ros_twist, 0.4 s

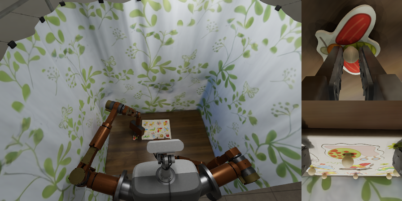R 404 -48 24, 71 -2 -71, 3 100 0, 65. L 444 200 32, -25 20 -95, -69 -72 3, 11. Camera -125 61 1298, 62 -2 -78, -6 -100 -2

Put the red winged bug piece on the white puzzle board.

right_twist: {linear: {x: 0.000, y: 0.000, z: 0.000}, angular: {x: 0.00, y: 0.00, z: 0.00}}
right_gripper: {position: 0.065}
left_twist: {linear: {x: -0.003, y: -0.003, z: -0.005}, angular: {x: 0.00, y: 0.00, z: 0.00}}
left_gripper: {position: 0.000}
